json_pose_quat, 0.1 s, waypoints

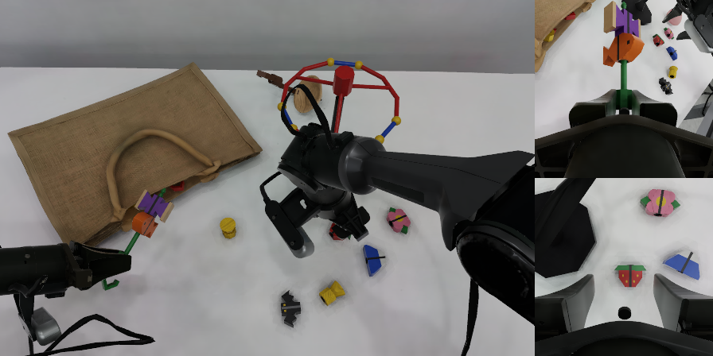R 344 -87 74, 21 -26 -94, -83 -55 -4, 60. L 237 235 107, 34 -75 -57, -46 -66 59, 17. Camera 4 1 698, 54 4 -84, 3 -100 -2
{"right": {"position": [0.344, -0.087, 0.074], "rotation": [0.064, 0.868, -0.467, 0.158], "gripper": 0.060}, "left": {"position": [0.237, 0.235, 0.107], "rotation": [0.383, 0.874, -0.149, 0.259], "gripper": 0.017}}

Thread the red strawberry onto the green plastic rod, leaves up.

{"right": {"position": [0.341, -0.095, 0.071], "rotation": [0.073, 0.868, -0.464, 0.159]}, "left": {"rotation": [0.387, 0.873, -0.148, 0.259], "gripper": 0.001}}
